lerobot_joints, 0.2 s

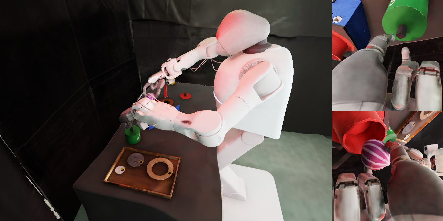R joints 91 -29 -9 83 -66 0 -27, 545 37 188, 1 50 -86, -100 3 1, 48, tips -49 -68 200, -48 -128 200, -24 -78 95, -3 -79 90, 15 -86 80. L joints 57 -46 33 74 -104 21 -16, 589 251 113, 11 -23 -97, 95 30 4, 26, tips -47 77 195, -46 112 195, -26 77 97, -6 78 92, 12 85 81. Camera 159 968 784, 24 -78 -58, -95 -30 0
{"right_j1.pos": 91.2, "right_j2.pos": -28.6, "right_j3.pos": -9.2, "right_j4.pos": 82.9, "right_j5.pos": -66.3, "right_j6.pos": 0.1, "right_j7.pos": -27.2, "right_grip.pos": 50, "right_thumb_x.pos": -49.3, "right_thumb_y.pos": -67.7, "right_thumb_z.pos": 199.7, "right_index_x.pos": -48.4, "right_index_y.pos": -128.3, "right_index_z.pos": 200.4, "right_middle_x.pos": -24.3, "right_middle_y.pos": -77.8, "right_middle_z.pos": 95.4, "right_ring_x.pos": -2.8, "right_ring_y.pos": -79.0, "right_ring_z.pos": 90.2, "right_little_x.pos": 14.7, "right_little_y.pos": -86.1, "right_little_z.pos": 80.1, "left_j1.pos": 57.4, "left_j2.pos": -45.6, "left_j3.pos": 32.6, "left_j4.pos": 73.9, "left_j5.pos": -104.4, "left_j6.pos": 21.0, "left_j7.pos": -16.4, "left_grip.pos": 28, "left_thumb_x.pos": -46.8, "left_thumb_y.pos": 77.0, "left_thumb_z.pos": 195.2, "left_index_x.pos": -45.6, "left_index_y.pos": 112.1, "left_index_z.pos": 194.8, "left_middle_x.pos": -26.4, "left_middle_y.pos": 77.3, "left_middle_z.pos": 97.4, "left_ring_x.pos": -5.5, "left_ring_y.pos": 78.4, "left_ring_z.pos": 91.8, "left_little_x.pos": 12.5, "left_little_y.pos": 85.1, "left_little_z.pos": 81.2}

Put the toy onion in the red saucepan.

{"right_j1.pos": 90.9, "right_j2.pos": -28.4, "right_j3.pos": -9.3, "right_j4.pos": 82.6, "right_j5.pos": -66.5, "right_j6.pos": -0.1, "right_j7.pos": -27.1, "right_grip.pos": 0, "right_thumb_x.pos": -49.3, "right_thumb_y.pos": -67.6, "right_thumb_z.pos": 199.7, "right_index_x.pos": -48.4, "right_index_y.pos": -128.3, "right_index_z.pos": 200.4, "right_middle_x.pos": -24.3, "right_middle_y.pos": -77.8, "right_middle_z.pos": 95.4, "right_ring_x.pos": -2.8, "right_ring_y.pos": -79.1, "right_ring_z.pos": 90.1, "right_little_x.pos": 14.7, "right_little_y.pos": -86.1, "right_little_z.pos": 80.1, "left_j1.pos": 57.4, "left_j2.pos": -45.6, "left_j3.pos": 32.6, "left_j4.pos": 73.9, "left_j5.pos": -104.4, "left_j6.pos": 21.0, "left_j7.pos": -16.4, "left_grip.pos": 30, "left_thumb_x.pos": -46.5, "left_thumb_y.pos": 77.5, "left_thumb_z.pos": 195.0, "left_index_x.pos": -45.4, "left_index_y.pos": 111.5, "left_index_z.pos": 194.6, "left_middle_x.pos": -26.4, "left_middle_y.pos": 77.3, "left_middle_z.pos": 97.4, "left_ring_x.pos": -5.6, "left_ring_y.pos": 78.5, "left_ring_z.pos": 91.7, "left_little_x.pos": 12.5, "left_little_y.pos": 85.1, "left_little_z.pos": 81.2}
